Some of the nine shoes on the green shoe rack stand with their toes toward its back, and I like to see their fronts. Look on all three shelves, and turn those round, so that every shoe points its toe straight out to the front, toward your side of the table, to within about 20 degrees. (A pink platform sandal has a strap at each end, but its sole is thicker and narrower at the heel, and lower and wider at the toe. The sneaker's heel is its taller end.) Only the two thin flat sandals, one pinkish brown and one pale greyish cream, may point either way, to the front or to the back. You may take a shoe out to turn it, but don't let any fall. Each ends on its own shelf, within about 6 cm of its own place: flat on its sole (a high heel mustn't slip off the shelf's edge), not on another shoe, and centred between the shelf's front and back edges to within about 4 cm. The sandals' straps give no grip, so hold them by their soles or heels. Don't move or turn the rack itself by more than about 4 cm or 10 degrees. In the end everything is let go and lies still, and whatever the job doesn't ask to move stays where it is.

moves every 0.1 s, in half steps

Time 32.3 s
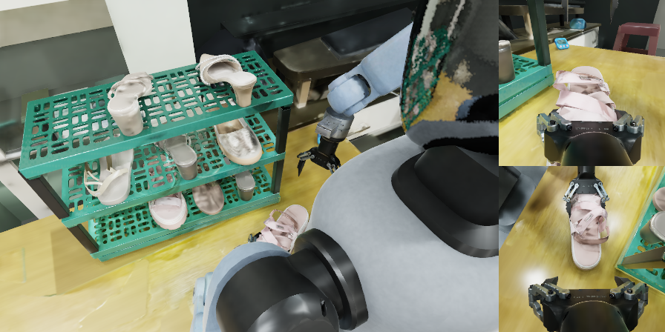C549 R547683389483596478422501563103e617541396 L523712362558546567576500435089e487649225

L503500504500500500460
L501480503
L501460503
L503462504
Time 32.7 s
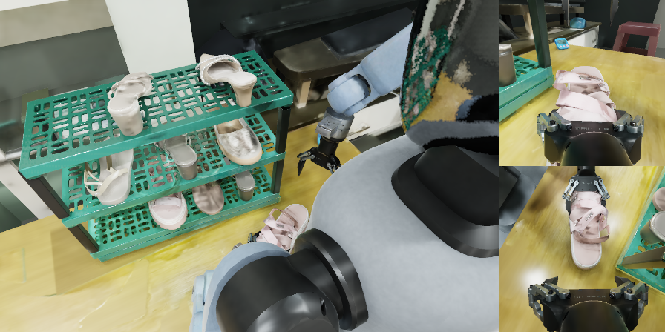C549 R547683389483596478422501563103e617541396 L522709362558546567576499435089e486648225

L503478506
L503492504
L501494503
L501494503
L503494504
L501494503
L501494503
L502496501
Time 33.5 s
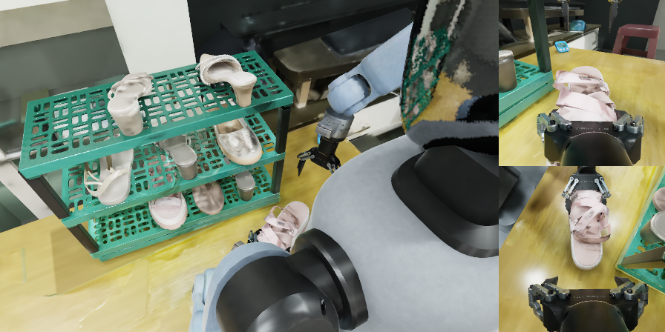C549 R547683389483596478422501563103e617541396 L523708362558546567576500435089e486648224

hold
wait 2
L474492489502492501490
L447484476502484501490
L450490475500488500490
